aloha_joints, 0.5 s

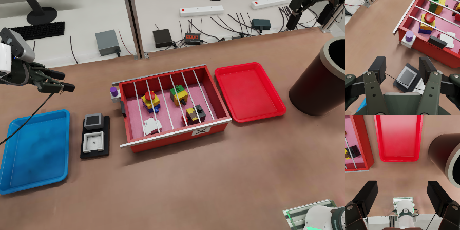R joints 0 1 4 -92 -3 89 6, 544 -498 431, -7 -4 -100, -2 -100 4, 83. L joints -7 4 -10 -121 -43 145 72, 613 258 295, 30 -51 -81, -86 -51 1, 56. Camera 143 -7 790, 47 -10 -88, -22 -98 -1
[-0.123, 0.076, -0.180, -2.107, -0.751, 2.538, 1.264, 0.67, 0.008, 0.016, 0.061, -1.607, -0.045, 1.548, 0.105, 1.00]

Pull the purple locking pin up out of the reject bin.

[-0.094, 0.314, -0.240, -1.939, -1.038, 2.470, 1.738, 0.67, 0.008, 0.016, 0.061, -1.607, -0.045, 1.548, 0.105, 1.00]
